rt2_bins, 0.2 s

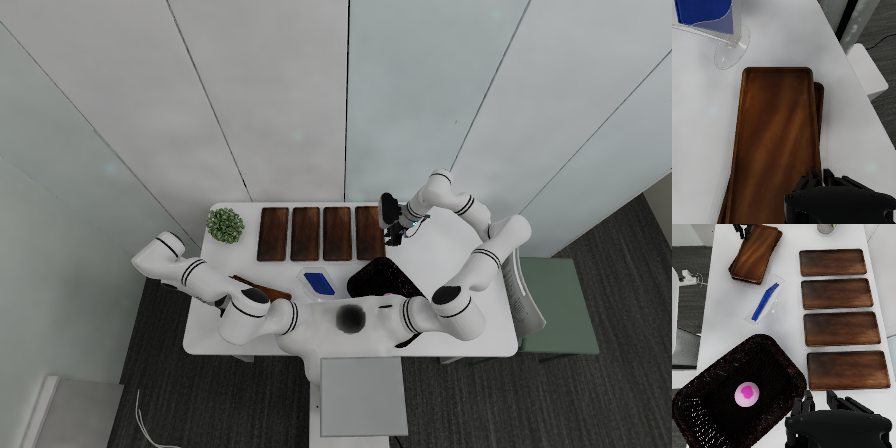R 296 -139 268, 0 27 -96, 100 -1 -1, 17. L 121 394 43, -10 -32 -94, -96 28 0, 6. Camera -186 23 1305, 46 1 -89, -1 -100 -2

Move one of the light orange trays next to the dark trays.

0 120 150 128 133 129 110 183 128 128 129 128 128 128 255
